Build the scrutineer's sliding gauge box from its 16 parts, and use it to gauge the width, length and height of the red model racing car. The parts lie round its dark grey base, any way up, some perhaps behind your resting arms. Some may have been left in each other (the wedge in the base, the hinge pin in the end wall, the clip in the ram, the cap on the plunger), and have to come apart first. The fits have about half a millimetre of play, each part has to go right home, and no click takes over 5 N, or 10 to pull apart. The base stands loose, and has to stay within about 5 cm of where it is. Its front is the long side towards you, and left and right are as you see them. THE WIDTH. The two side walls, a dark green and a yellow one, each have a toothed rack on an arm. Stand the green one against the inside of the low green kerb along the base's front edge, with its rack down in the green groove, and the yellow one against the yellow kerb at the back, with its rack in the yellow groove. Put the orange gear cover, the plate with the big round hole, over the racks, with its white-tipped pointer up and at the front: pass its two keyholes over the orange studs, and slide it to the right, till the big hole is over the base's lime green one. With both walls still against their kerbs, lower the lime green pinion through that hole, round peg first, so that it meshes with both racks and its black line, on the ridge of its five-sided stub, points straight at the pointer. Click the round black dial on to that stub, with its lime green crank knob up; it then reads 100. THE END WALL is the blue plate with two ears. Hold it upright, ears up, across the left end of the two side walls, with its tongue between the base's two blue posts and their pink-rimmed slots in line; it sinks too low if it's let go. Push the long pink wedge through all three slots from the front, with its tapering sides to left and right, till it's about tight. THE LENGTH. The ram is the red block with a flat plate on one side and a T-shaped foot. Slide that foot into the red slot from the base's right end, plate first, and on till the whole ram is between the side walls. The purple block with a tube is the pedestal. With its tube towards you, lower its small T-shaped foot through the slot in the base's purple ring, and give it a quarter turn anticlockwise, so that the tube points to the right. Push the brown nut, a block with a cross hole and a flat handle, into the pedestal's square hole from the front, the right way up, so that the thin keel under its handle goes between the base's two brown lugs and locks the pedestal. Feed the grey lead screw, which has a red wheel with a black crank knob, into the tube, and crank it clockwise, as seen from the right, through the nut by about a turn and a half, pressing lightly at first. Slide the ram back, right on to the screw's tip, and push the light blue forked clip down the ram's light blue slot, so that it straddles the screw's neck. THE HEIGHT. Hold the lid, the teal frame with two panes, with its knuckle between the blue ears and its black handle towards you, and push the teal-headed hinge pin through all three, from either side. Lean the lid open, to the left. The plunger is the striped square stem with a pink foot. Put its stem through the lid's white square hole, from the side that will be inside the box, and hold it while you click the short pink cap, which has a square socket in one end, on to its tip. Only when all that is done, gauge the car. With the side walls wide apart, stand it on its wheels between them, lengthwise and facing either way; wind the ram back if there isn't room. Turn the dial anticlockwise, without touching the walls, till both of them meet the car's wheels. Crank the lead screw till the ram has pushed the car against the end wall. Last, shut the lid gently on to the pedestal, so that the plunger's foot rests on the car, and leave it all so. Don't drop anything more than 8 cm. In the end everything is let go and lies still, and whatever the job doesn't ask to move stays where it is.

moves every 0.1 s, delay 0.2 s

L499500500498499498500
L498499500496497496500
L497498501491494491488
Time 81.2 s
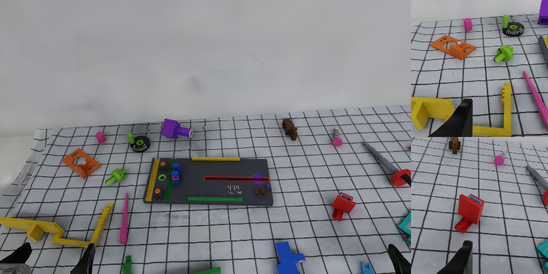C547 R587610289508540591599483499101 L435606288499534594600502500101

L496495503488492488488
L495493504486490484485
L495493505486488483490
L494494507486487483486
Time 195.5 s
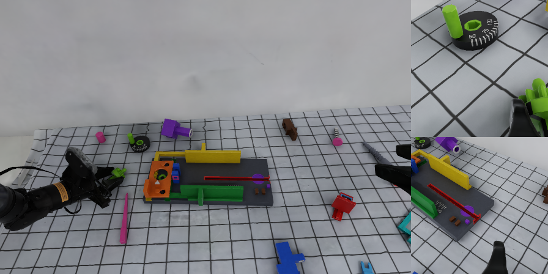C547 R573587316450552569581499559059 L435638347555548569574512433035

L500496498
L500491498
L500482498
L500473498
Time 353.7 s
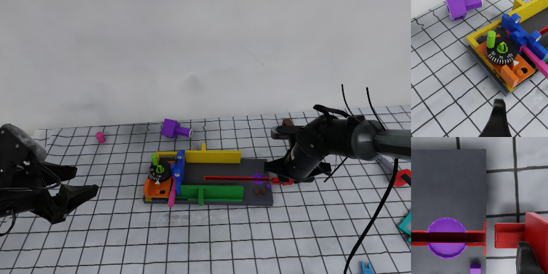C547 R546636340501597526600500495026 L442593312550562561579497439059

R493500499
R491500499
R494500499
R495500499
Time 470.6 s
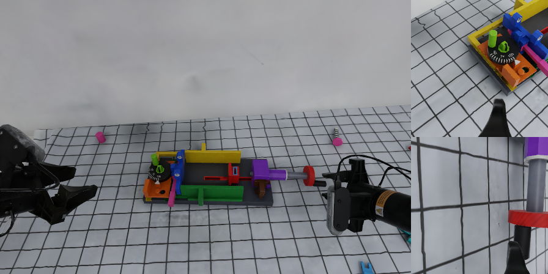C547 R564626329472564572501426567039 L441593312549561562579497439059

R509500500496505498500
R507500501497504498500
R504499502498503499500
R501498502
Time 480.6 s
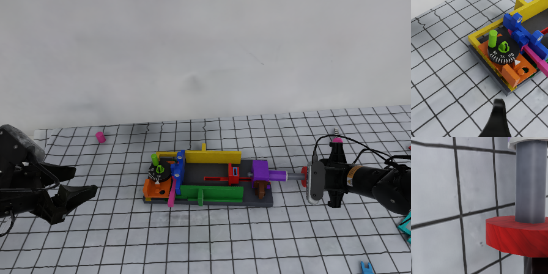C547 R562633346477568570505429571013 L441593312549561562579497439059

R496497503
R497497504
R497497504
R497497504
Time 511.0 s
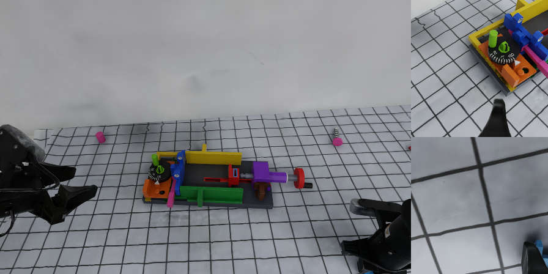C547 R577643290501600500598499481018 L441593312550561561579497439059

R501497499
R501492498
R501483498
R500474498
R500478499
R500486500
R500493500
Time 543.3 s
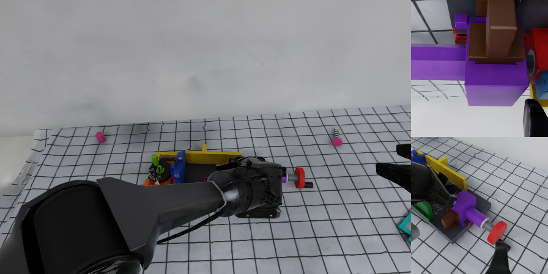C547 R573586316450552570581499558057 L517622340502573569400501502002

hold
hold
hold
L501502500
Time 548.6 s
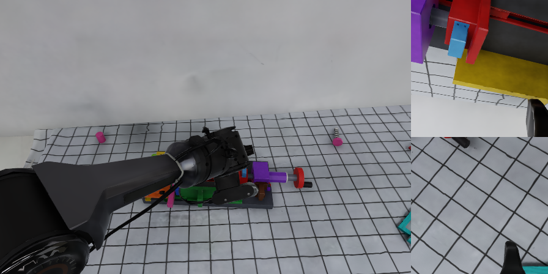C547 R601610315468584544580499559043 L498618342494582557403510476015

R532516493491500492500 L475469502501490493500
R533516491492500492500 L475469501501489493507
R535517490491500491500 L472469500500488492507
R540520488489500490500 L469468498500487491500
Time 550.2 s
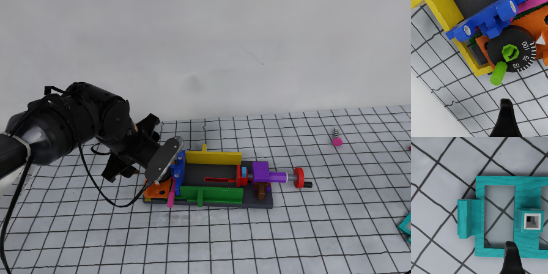C547 R623624307483596521579501561043 L458604330504593536456534417055

L480468477502482482500
L483467477503483482500
L485467477503483481500
L488467477504484481500
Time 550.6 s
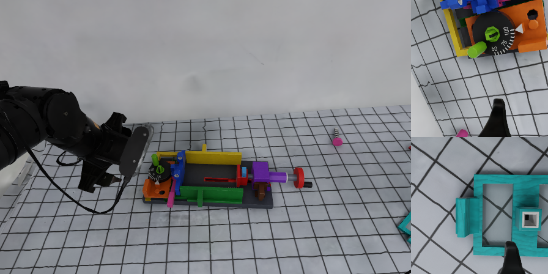C547 R623624307483596520579501561043 L452599324512592536479538410060

L491467477505484481500
L493466478507485481500
L495465479508485481500
L497468481508486481500
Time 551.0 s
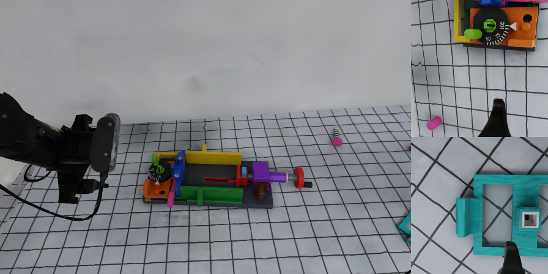C547 R623624307483596520579501561043 L448594318523588541507541409060

L499470482507486482500
L500478484504487482500
L500484487502487482500
L500492490500487481500
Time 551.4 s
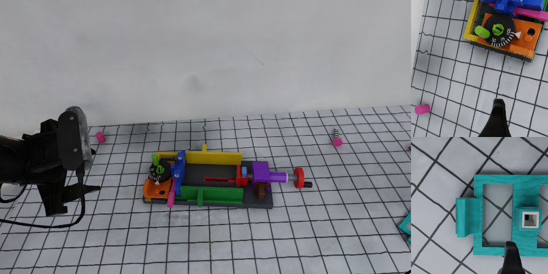C547 R623624307483596520579501561043 L445589312533580550535539415060

L501496492498488481500
L501498495498488481500
L501498496498488481500
L502495498500493487500
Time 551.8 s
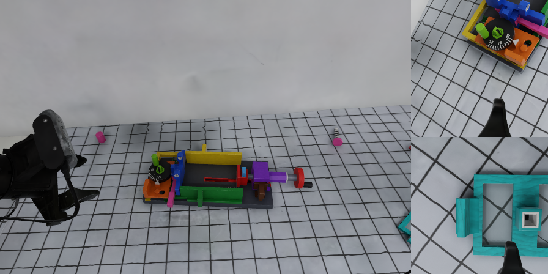C547 R623624307483596520579501561043 L444591311540576552554526420060

L501494499500493488500
L500493500500493488500
L500493499500493489500
L500493500501493488500
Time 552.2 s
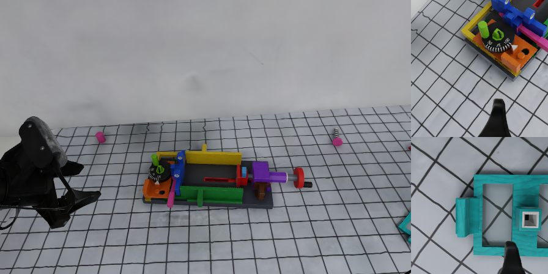C547 R623624307483596520579501561043 L443594311545571555568512428060

L500493500501492487500
L500492501501493488500
L500490501502495490500
L500489501503496492500
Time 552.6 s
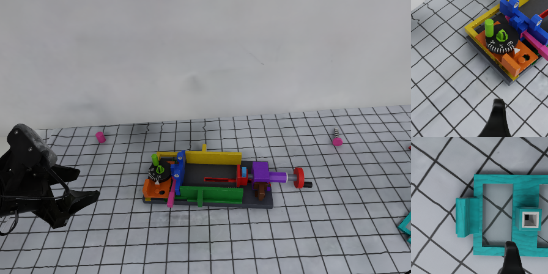C547 R623624307483596520579501561043 L441596311548566558576501435060

L502488500503498495500
L504488500503500498500
L505488500503502500500
L504488500504502500500
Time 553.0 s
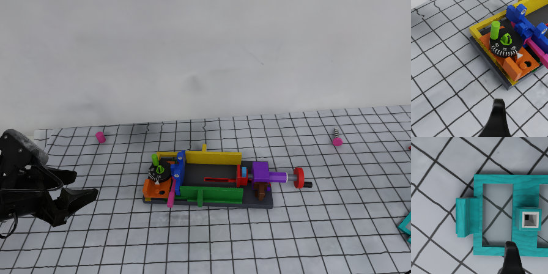C547 R623624307483596520579501561043 L440596312549563560580495440060

L504488500504502500500
L504488500503503501500
L503489500503502501500
L502490500503502502500
L501492500503501502500
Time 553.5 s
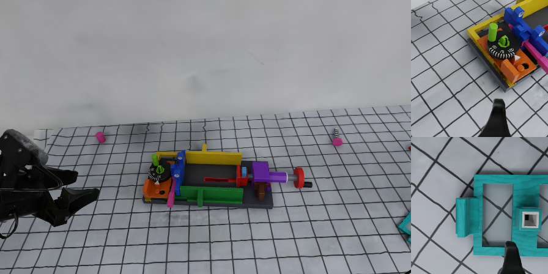C547 R623624307483596520579501561043 L441595311550562560579495439060

L500495500
L500498500
hold
hold
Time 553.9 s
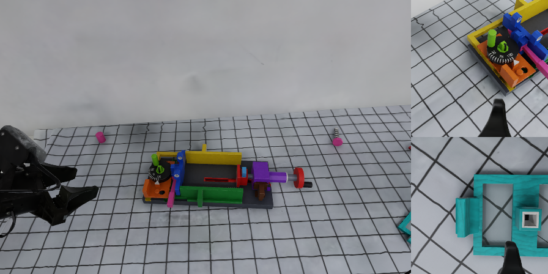C547 R623624307483596520579501561043 L442593311550561561579497439060

hold
R500504501
R499508502
R497519504
R495529506
R493536506500500501500
R492537507
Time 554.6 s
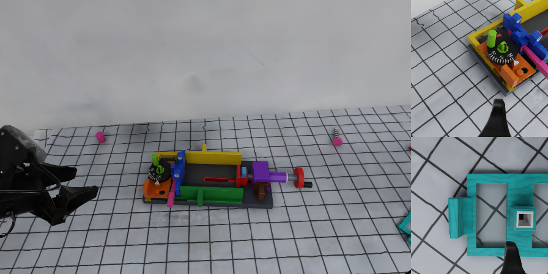C547 R624629309485597521580499560043 L442593311550561561579497439060

R493532507
R493528506
R494520503
R494514501
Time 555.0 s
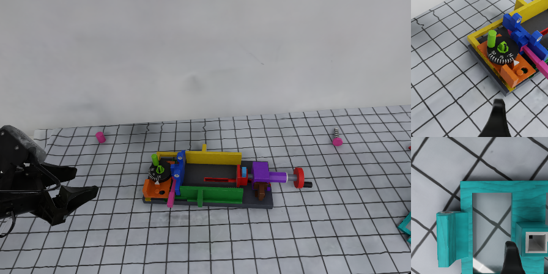C547 R623637311486597522580498560043 L442593311550561561579497439060

R494509500
R494507499
R494506498
R495505498
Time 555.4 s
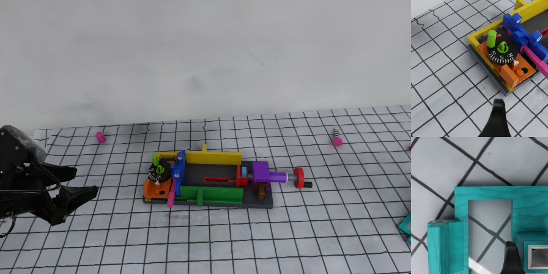C547 R623639312486596523580497560043 L442593311550561561579497439060

R495505498499500501460
R494505498499499501460
R496504499499500501472
R497504499499500501479
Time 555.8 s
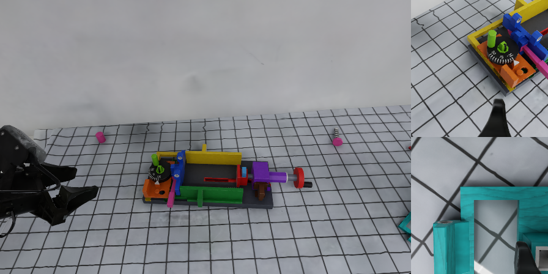C547 R623640311486596522580498560022 L442593311550561561579497439060

R497503499499500501479
R497503499499500501479
R497498499
R497492498
R497483498
R498474499
R500477499
R502483500
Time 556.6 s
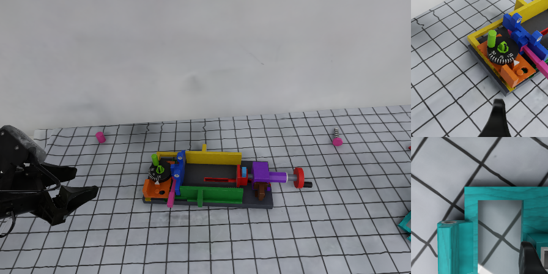C547 R622638311485596521580500560022 L442593311550561561579497439060

R502490500
R502491501
R502491501
R502492501
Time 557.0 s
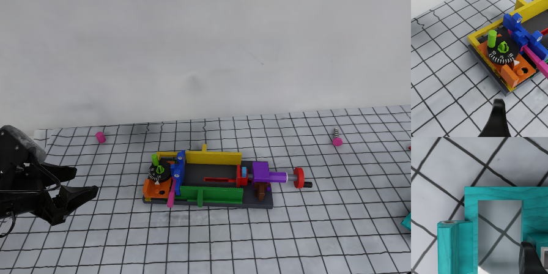C547 R621635311485597521580500560022 L442593311550561561579497439060

R502493501
R502496501
R501498501
hold
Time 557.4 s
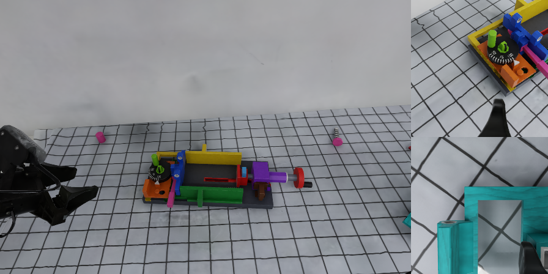C547 R622634311485597521580499560022 L442593311550561561579497439060

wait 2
R498500501500497499490 L501499501498499497500
R495500502499494497490 L503498501496497495500
R491499503499488494490 L507496501493493490500
R488499505498483491490 L510496501490490485500
R487499505498479490490 L512495502487489482494
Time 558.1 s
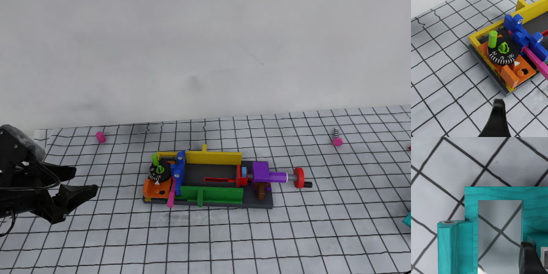C547 R620633312486597520577498564022 L442592312550561562581493442060

R488500506498478489490 L513493502487488481494
R488499506499478488490 L514492503486488480494
R488498507499477488490 L514493502486488480500
R489497509500477487490 L515493502486488480500
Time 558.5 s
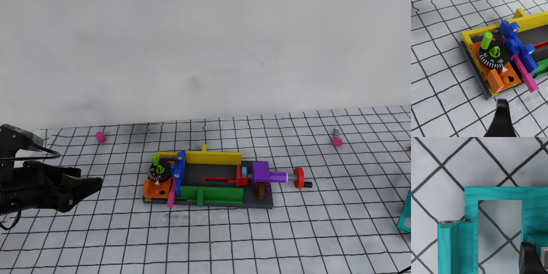C547 R615632313492599514559494580022 L445591313552560560585471456054

R489498509500477488490 L515494501485488479500
R489497510501477488490 L515494501485488480495
R488496510501477488490 L515493501485489480495
R487495511502477488490 L516493501484489480494
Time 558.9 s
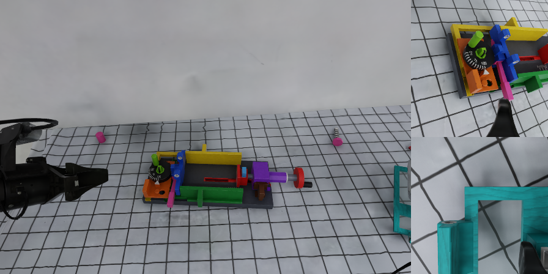C547 R610631316502599512533488594022 L448589314555558559581446477049

R487495511502476488490 L515493501484489480500
R487495512502476488490 L515493500484489480500
R486494513503476488490 L515494500483489480500
R485493513503477488490 L516494499483490481495
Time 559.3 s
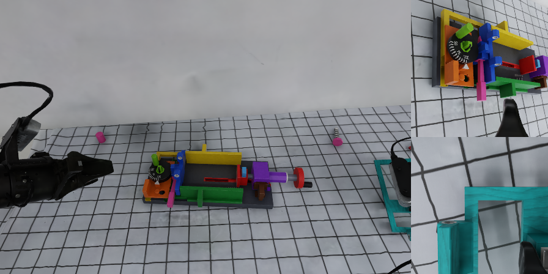C547 R606629319509599514510485598022 L451587314558557558572431496045

R484493514504477488490 L516494499483490481495
R482492514504476488490 L516494499483490481495
R481492514504476489490 L516494499482490481500
R480491514505476489490 L515493499482490481495
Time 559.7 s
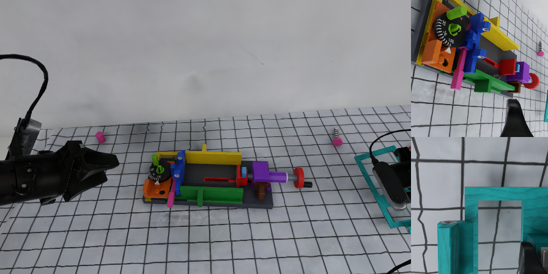C547 R600626323518596521479483596022 L455585315561556556555419521039

R479490514505476489490 L515493499482491481500
R478490514505476489490 L515494499482491482500
R477489515505476489490 L516495498481491482500
R475489514506476490490 L516495498481491482495
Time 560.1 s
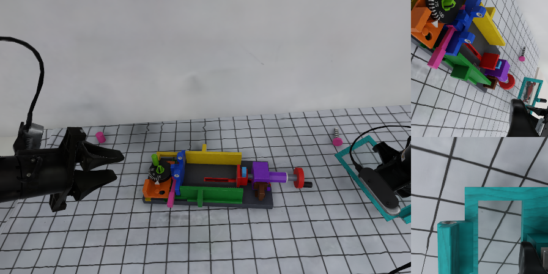C547 R594623326523593528457483589022 L458583315564554555538416539036

R474488514506476490490 L515495498480491482495
R472487514507476490490 L515495498480491482494
R470487513507475490490 L515495498480491483500
R469486512507475490490 L515495498480491483500
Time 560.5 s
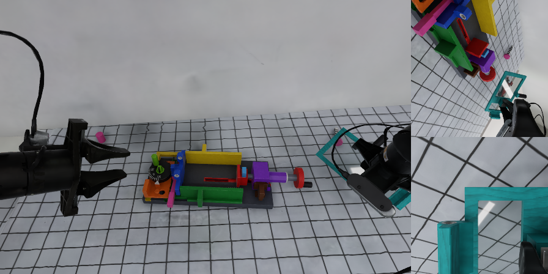C547 R584618331524588540432486572022 L462581314567553552515422561029

R467486511507475490490 L515495498479491483500
R466485509508476490490 L515496497479491483500
R465485508508476491490 L515496497479492484500
R464484507508476491490 L515496496479492484500
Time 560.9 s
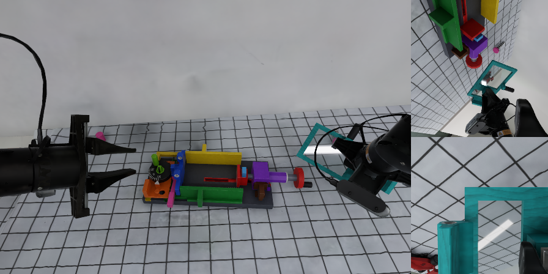C547 R576614333522583551417489554022 L465580314570552550497433574028

R462484506508475491490 L515495496479492484500
R460484504508475491490 L515495496478492484500
R460484503509475492490 L515495496478492484500
R459483501509475492490 L515495496478493485500
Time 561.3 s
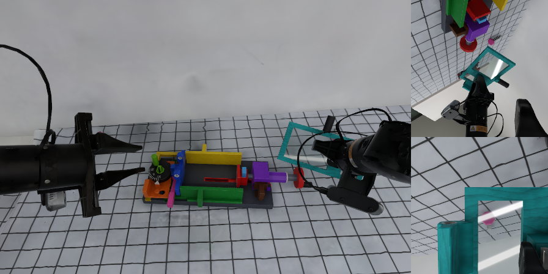C547 R564608335516577562405495531022 L468578313572551547478452585028

R458483499509475492490 L515496495477493485500
R457482496510475492490 L515496495477493485500
R456482494510475492490 L515496494477493485500
R456482492510476492490 L515496494477493486500
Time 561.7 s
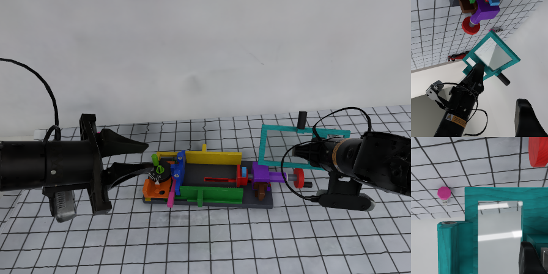C547 R552602335505570572400501506022 L472577312575550543464476590028

R456482490510476492490 L515495494477493486500
R469488493507483495490 L511497496483496490500
R469488491507483495490 L511497496483496491500
R465487488508481495490 L512497495482496490500
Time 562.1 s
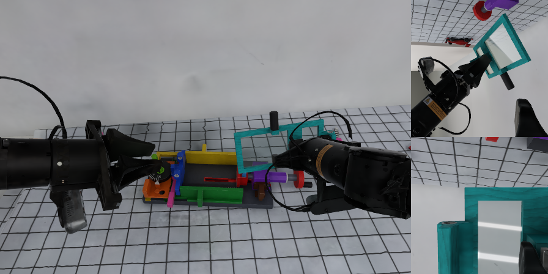C547 R539596332493562578402509483022 L475576311578548540454502589028

R471489490507484495490 L510499496484497492500
R469488488508483495490 L508500496487498493500
R469488486508482495490 L507500497490499494500
R472489486507484495490 L507500497491499495500
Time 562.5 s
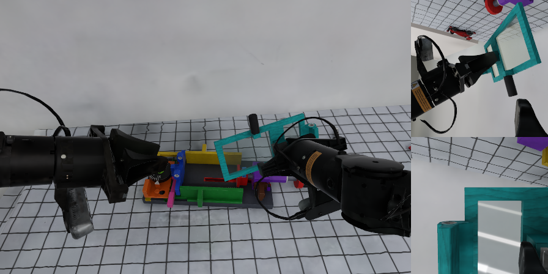C547 R529592329482556581407516468022 L477575310579548537450518585028

R474490486506485496490 L506500497494500497500
R477492487506487496490 L505501498495501498500
R479492488506488497490 L504501499497501499500
R482494490505489497490 L503501499
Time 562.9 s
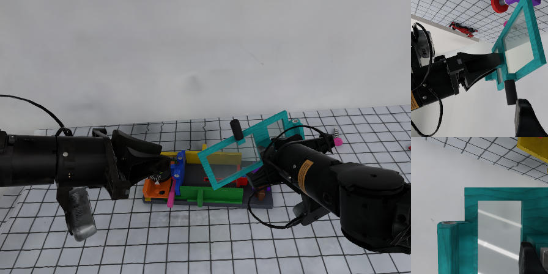C547 R523589325474552581412521458022 L478575309580547536449523583028

R485495491504491498490 L503502499
R488497493502492498490 L502502500
R489498493502493498490 L501502499
R489498493502493498490 L501501499
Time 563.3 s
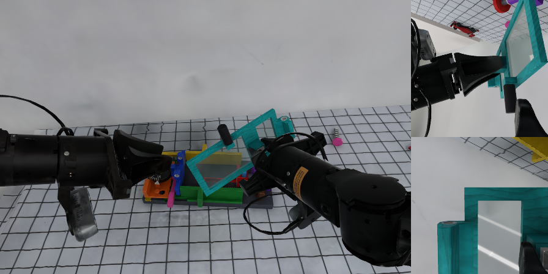C547 R518586323468549581416525452022 L479575309580548536449524583028

R489497493502493499490
R489497493503493498490
R490497494503494498490
R493499496502495499490
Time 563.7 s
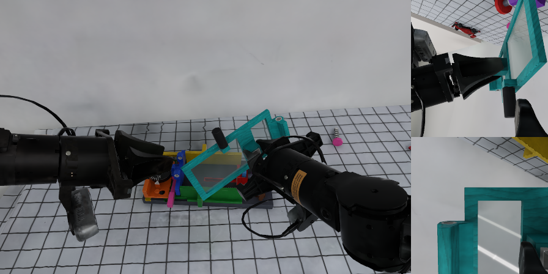C547 R516585321465548581419527449022 L479575309581548535450525583028

R495500498501497499490
R497501498
R497501498
R496501498
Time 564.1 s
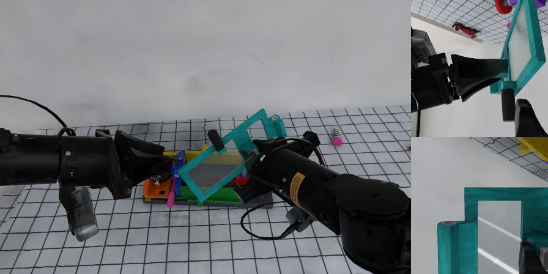C547 R515585321464547580420528447022 L479575309581548535450525583028

R497501498
R498501499
hold
hold
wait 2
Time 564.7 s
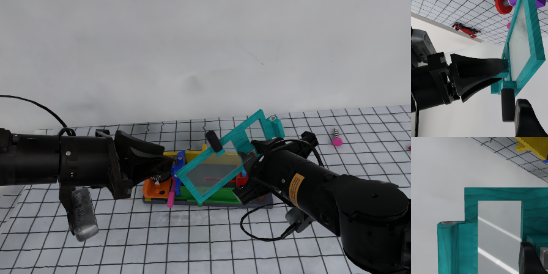C547 R514585320462547580420528446022 L479575309581548535450525583028

L503502502
L507503504
L515507508
L519510513501499500500
L514508513
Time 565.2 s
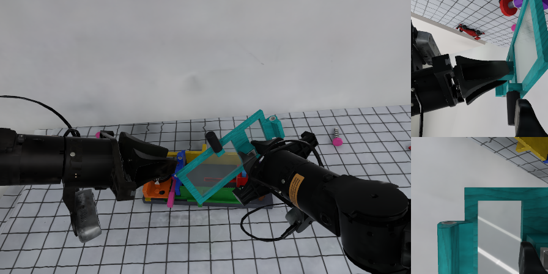C547 R514585320462547580421528446022 L483576309582548532452526584028

L513507512
L513507511501499500500
L513507510
L511506510
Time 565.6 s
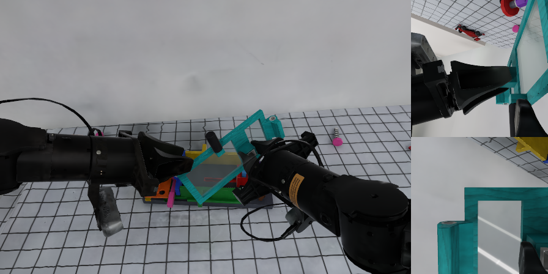C547 R514585320462547580421528446022 L488579312582548532452526584028

L509503509
L507502509
L506502508
L506502508
